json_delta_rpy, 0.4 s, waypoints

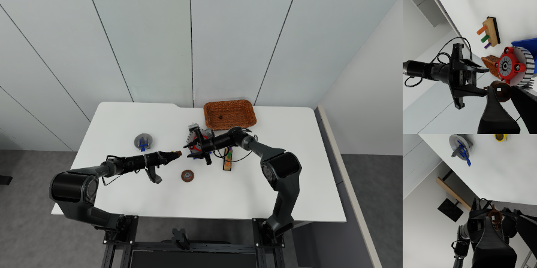R 293 36 206, -8 90 -44, -68 -37 -64, 39. L 270 98 201, 38 -87 -31, 46 47 -75, 28. Camera -117 -13 1014, 52 -1 -85, 2 -100 2

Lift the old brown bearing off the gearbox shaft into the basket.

{"right": {"position": {"x": -2.4, "y": 29.1, "z": -10.4}, "rotation": {"roll": 1.2, "pitch": -0.5, "yaw": 0.6}, "grip": 0.40}, "left": {"grip": 0.00}}
